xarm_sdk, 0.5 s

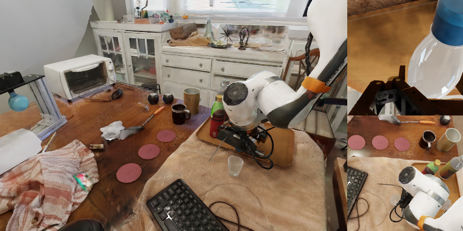R 427 -154 42, -16 -58 -80, 97 -25 -1, 63. Camera 378 525 532, 45 -72 -53, -85 -52 -2
arm.set_servo_cartesian([426.6, -153.6, 42.3, -179.3, 37.1, 76.1])
arm.set_gripper_position(635)

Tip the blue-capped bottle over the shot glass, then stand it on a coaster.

arm.set_servo_cartesian([426.6, -152.6, 42.4, -179.5, 35.6, 76.0])
arm.set_gripper_position(138)
